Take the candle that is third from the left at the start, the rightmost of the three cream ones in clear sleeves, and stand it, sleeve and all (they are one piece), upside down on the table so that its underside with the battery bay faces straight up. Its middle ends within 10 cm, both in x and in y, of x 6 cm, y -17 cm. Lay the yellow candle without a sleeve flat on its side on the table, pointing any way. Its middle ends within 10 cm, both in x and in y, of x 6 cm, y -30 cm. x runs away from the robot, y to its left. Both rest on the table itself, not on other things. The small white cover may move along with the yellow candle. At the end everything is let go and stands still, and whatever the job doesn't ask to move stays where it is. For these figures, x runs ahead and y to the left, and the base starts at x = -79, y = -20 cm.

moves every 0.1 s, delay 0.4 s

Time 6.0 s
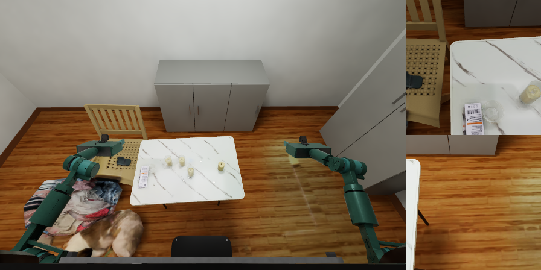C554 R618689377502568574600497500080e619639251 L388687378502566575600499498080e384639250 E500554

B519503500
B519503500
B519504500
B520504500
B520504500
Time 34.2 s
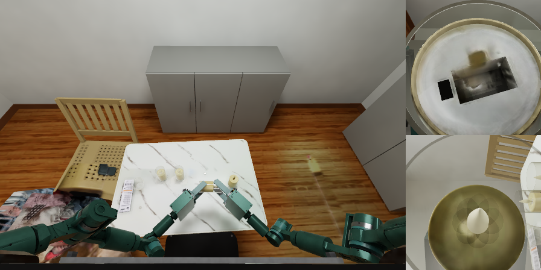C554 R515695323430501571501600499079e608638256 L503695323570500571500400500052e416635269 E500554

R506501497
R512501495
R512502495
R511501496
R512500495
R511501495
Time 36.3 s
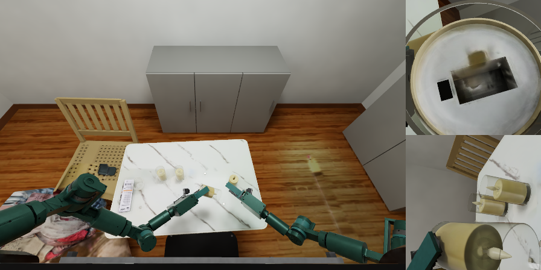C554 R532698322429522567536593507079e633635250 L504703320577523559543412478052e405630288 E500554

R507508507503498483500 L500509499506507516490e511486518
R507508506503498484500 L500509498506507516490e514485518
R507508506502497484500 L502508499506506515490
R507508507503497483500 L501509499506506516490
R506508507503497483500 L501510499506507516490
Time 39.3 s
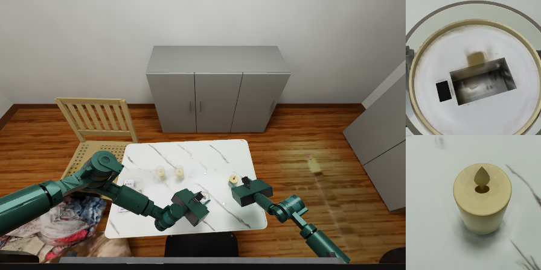C554 R545713335474570566594504533079e606638232 L504723317549571550571500430052e422618299 E500554

hold
hold
hold
L501502500
L500504500
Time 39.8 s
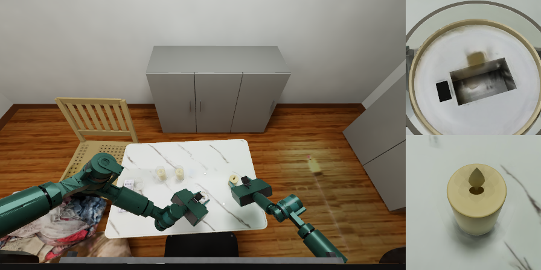C554 R546713335476571567594501533079e604638231 L503724318549571550572500430052e422619298 E500554

L500504499
L500504499
L501504499
L500505500e495506495
L500500500
L500500500
hold
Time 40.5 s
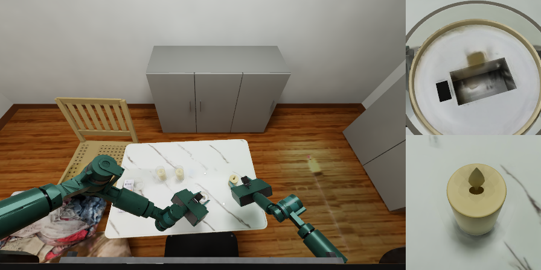C554 R546713335476571567594501533079e604638231 L503726318549571551571500430052e422620297 E500554

L500500499
L499499499
hold
hold
hold
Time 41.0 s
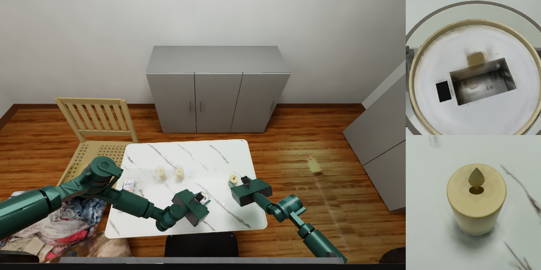C554 R546713335476571567594501533079e604638231 L504726317550571550571500430052e421621296 E500554

hold
R500506501500499499500 L500500501501500500528
R500512502 L501500500501500500528
R499509503 L501500500500500500525
R499509503 L498497498500500500514
R499513504 L495494495
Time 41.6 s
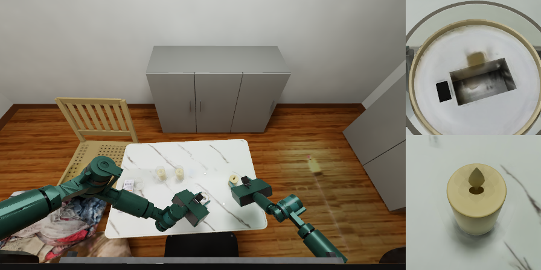C554 R546715335476571566594501534079e604638232 L504726317550571550571500430054e421620296 E500554

R499513504 L495494495
R499510504 L494493495
R499509503 L493491494
R499508503 L493490494
R499508503 L493490494
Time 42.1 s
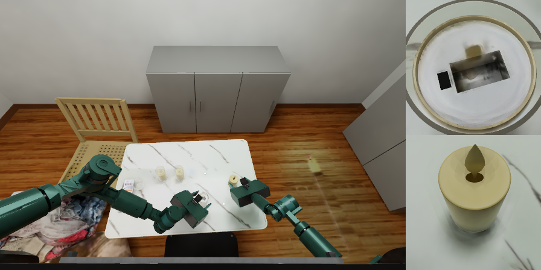C554 R546721337476571566594500534079e603638235 L502724315549571551571500430080e420620297 E500554

R499506503 L495494496
R499506503 L495494496
R499508504 L494491494
R499509504 L493490493
R499508504 L493491494e499493508
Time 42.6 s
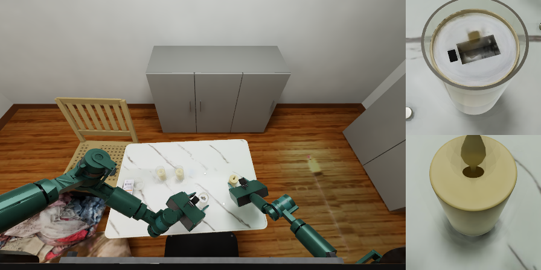C554 R545725338476571566594500534079e601638238 L499720312549571551571500430080e417618301 E500554

R499505503 L495494496e502494507
R499505503 L496494496
R499506503 L495493495
R498506504 L495493495
R498505504 L495494496
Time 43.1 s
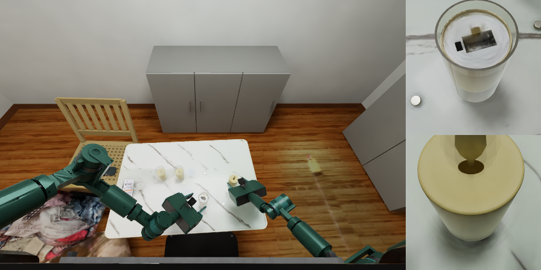C554 R545729340476571566594500534079e599639241 L495715310549570551571501430080e415617304 E500554

R499505503 L496494496
R499504503 L496495497
R499503502 L497497497
R499503502 L497497497e503495504
R500503502 L497496497e504495505
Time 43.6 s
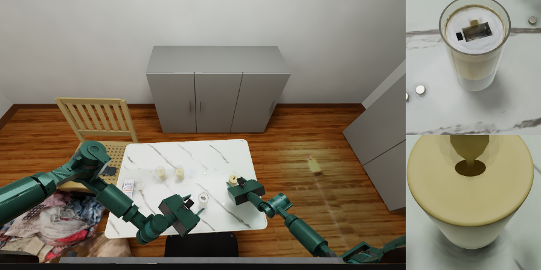C554 R545732342476571566594500534079e597639244 L493711307550571551571501429080e414616305 E500554

R499502502 L498496498
R499501502 L498497498
R499501501 L498498498
R500502501 L498498498
R500502501 L498497498
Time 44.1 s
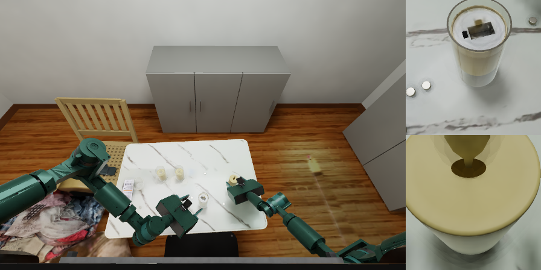C554 R544733343476571566594500534079e596639246 L492709306549570551571501430080e414614307 E500554

R499501502 L498497498
R499502501 L498498498
R499502501 L498498498
L498498499
R500501501 L499498499
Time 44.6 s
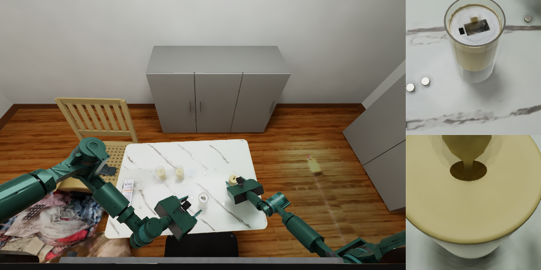C554 R544734343476571566594500534079e596639247 L491707304550570551571501429080e414614307 E500554

R500502501 L498498498
R499502502 L498498498e503496503
L499498499e504496503
R500500501500500499460
R500500500500500499460
